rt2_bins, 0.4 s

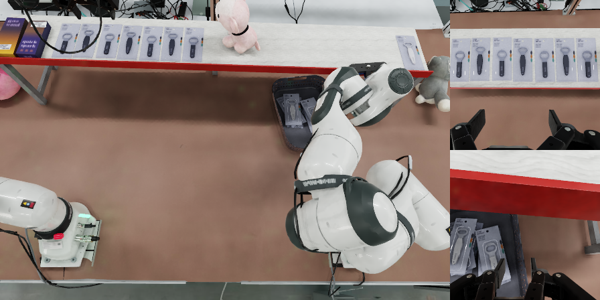R 434 -511 188, 45 -8 -89, 3 -99 11, 40. L 461 309 520, 24 -1 -97, -2 -100 0, 88. Camera -165 -25 1075, 40 -2 -92, 0 -100 2

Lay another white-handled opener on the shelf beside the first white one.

0 124 150 91 129 126 139 140 128 128 128 128 128 128 0
